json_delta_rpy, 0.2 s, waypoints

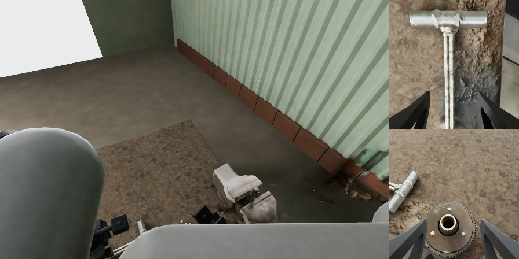R 271 52 162, 60 58 -55, 71 -70 2, 58. L 219 325 126, 9 -21 -97, -91 -42 1, 51. Base. Camera 66 55 806, 69 0 -72, -1 -100 -1

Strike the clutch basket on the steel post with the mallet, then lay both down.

{"right": {"position": {"x": -8.6, "y": -6.3, "z": 8.2}, "rotation": {"roll": -0.5, "pitch": 0.5, "yaw": 0.3}}, "left": {"position": {"x": -0.7, "y": 7.0, "z": 14.4}, "rotation": {"roll": 0.6, "pitch": -0.1, "yaw": 0.1}, "grip": 0.58}}
